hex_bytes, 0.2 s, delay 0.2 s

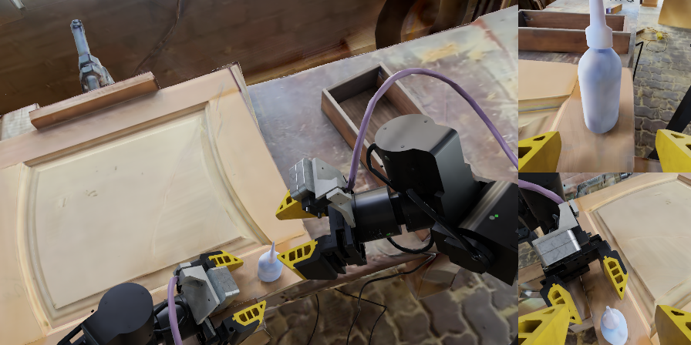R 7 474 166, -92 39 -7, -1 17 99, 56. L -52 580 128, 83 31 46, 49 -2 -87, 63. Camera 703, -5 88 47, 100 6 0

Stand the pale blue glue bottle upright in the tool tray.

8327EA8187796FC83F6688BB8036B97F6809806514
